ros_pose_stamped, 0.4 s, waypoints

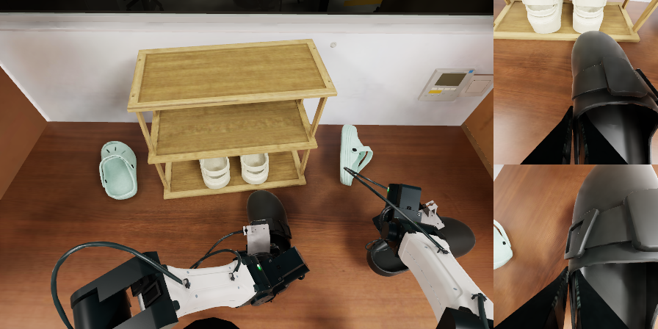R 291 -374 92, 36 -46 -81, -90 -41 -17, 9. L 259 -7 55, 72 7 -69, 12 -99 2, 6. Camera -11 9 786, 59 1 -80, 2 -100 0
right_pose: {position: {x: 0.2914, y: -0.3744, z: 0.0916}, orientation: {x: 0.787, y: -0.536, z: 0.293, w: 0.091}}
right_gripper: {position: 0.0092}
left_pose: {position: {x: 0.2591, y: -0.0072, z: 0.0553}, orientation: {x: -0.917, y: -0.059, z: -0.393, w: 0.013}}
left_gripper: {position: 0.0063}

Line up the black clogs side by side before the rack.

right_pose: {position: {x: 0.2913, y: -0.3744, z: 0.0915}, orientation: {x: 0.789, y: -0.532, z: 0.293, w: 0.089}}
right_gripper: {position: 0.0000}
left_pose: {position: {x: 0.2574, y: -0.0087, z: 0.0602}, orientation: {x: -0.918, y: -0.056, z: -0.393, w: 0.014}}
left_gripper: {position: 0.0422}
